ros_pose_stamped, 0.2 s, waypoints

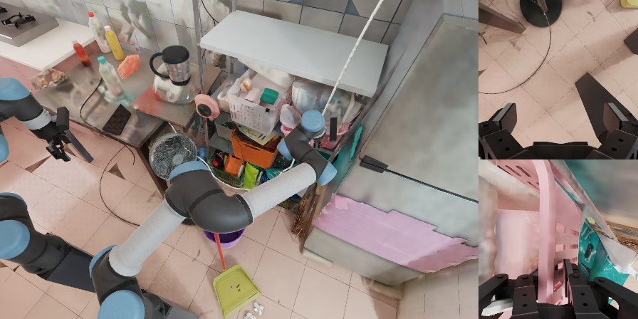R 911 -590 962, 56 -15 -82, -81 -31 -50, 10. L 332 250 1072, 1 -1 -100, -68 -74 0, 85. Camera 113 -573 1789, 52 25 -81, 43 -90 0
right_pose: {position: {x: 0.9114, y: -0.5902, z: 0.9622}, orientation: {x: -0.758, y: 0.578, z: -0.281, w: 0.113}}
right_gripper: {position: 0.0100}
left_pose: {position: {x: 0.3319, y: 0.2495, z: 1.0718}, orientation: {x: 0.932, y: -0.362, z: 0.006, w: 0.003}}
left_gripper: {position: 0.0849}

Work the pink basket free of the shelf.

right_pose: {position: {x: 0.9080, y: -0.5913, z: 0.9911}, orientation: {x: -0.764, y: 0.553, z: -0.319, w: 0.097}}
right_gripper: {position: 0.0004}
left_pose: {position: {x: 0.3318, y: 0.2495, z: 1.0717}, orientation: {x: 0.932, y: -0.362, z: 0.006, w: 0.003}}
